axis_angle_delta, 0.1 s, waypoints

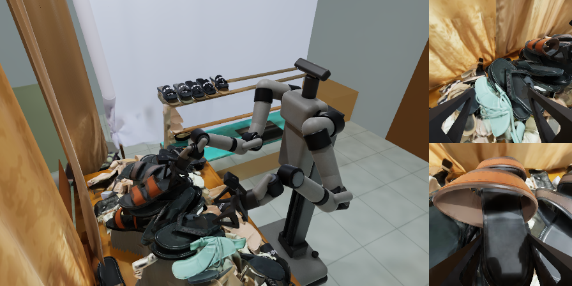R 669 -24 282, 64 4 -76, 2 -100 -3, 71. L 582 301 412, 82 -35 -45, -43 -90 -9, 89. Base. Camera 805 823 1056, -31 -76 -56, -92 38 0

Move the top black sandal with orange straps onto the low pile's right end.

right position: -0.2 -0.1 1.0; rotation: -0.71 -0.70 -0.03 0.8; gripper: 3.1
left position: 0.0 0.0 0.1; rotation: -0.41 0.90 -0.14 0.8
base: -0.1 0.0 0.0
